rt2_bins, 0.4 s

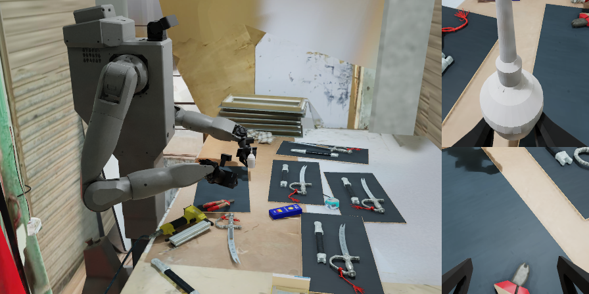R 389 -5 111, 36 73 -58, 90 -44 -1, 79. L 477 274 80, 29 -82 -50, -94 -33 1, 36. Camera 540 -1752 914, -10 93 -34, 99 11 0

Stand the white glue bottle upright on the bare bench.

0 82 88 106 92 146 54 27 137 220 118 127 127 184 255
